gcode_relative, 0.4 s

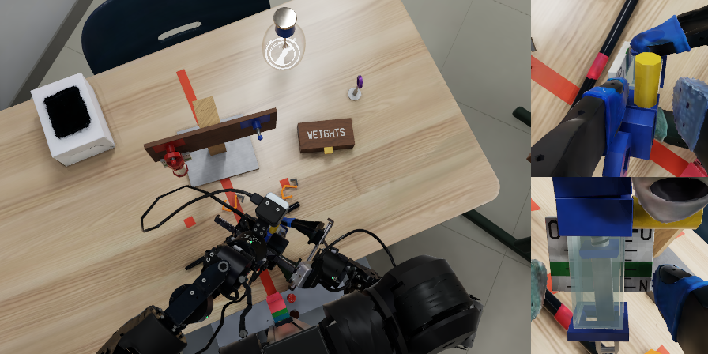R 192 -49 85, 82 58 -4, 51 -68 53, 51. L 194 -47 135, 24 -50 -83, -83 -55 9, 23. Camera 76 21 1105, 21 -9 -97, -39 -92 0

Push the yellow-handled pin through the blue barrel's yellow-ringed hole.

T1 G91 G1 X-1.5 Y1.1 Z-0.9 A0.4 B0.3 C0.2 S36.7
T2 G91 G1 X1.0 Y41.0 Z20.4 A0.4 B0.3 C-0.1 S23.8
